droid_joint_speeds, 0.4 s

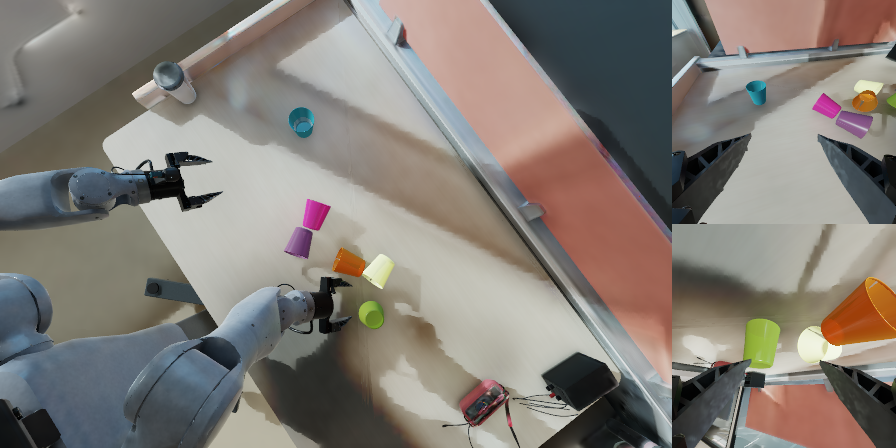R joints 24 -115 -83 -102 56 40 9, 453 -168 99, 60 -43 -68, 59 81 0, 82. L joints 162 -29 -131 -133 -64 19 7, 352 302 184, 78 -20 -60, -26 -97 0, 83. Camera 506 -28 997, 5 6 -100, 82 -57 0

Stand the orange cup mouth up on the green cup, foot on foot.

[-0.10, 0.12, 0.24, 0.53, -0.18, -0.12, 0.71, 0.00, 0.00, 0.00, 0.00, 0.00, 0.00, 0.00, 0.00, 0.00]
